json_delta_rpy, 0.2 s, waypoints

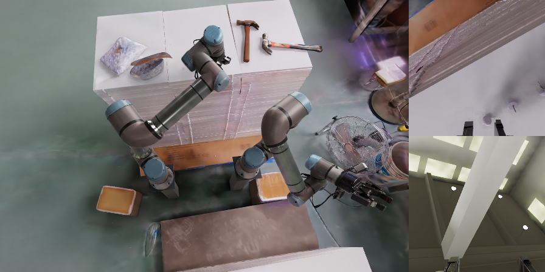R -333 -644 1205, -72 -50 47, 35 -86 -38, 62. L 457 -132 1137, 34 -18 -92, 50 87 1, 24. Camera -340 44 2097, 38 -5 -92, -12 -99 0

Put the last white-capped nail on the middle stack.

{"right": {"position": {"x": 0.1, "y": 0.1, "z": 0.0}, "rotation": {"roll": 0.1, "pitch": -0.1, "yaw": -0.1}}, "left": {"position": {"x": -82.7, "y": -0.3, "z": 5.6}, "rotation": {"roll": 5.6, "pitch": 0.4, "yaw": -0.4}, "grip": 0.26}}
